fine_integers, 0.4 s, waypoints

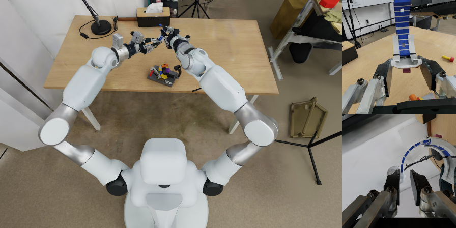R 649 19 302, 86 50 -12, -30 31 -90, 17. L 642 54 233, 67 -70 -24, -73 -69 0, 38. Camera -131 -18 877, 48 -1 -88, 0 -100 1
64896,1909,30216,-12651,11511,-4577,1678,64208,5439,23313,19779,-8547,15450,3783

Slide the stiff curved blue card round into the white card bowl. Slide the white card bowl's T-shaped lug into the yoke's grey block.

66598,2644,30475,-12631,11385,-4645,1622,64191,5429,23333,19781,-8536,15452,2642
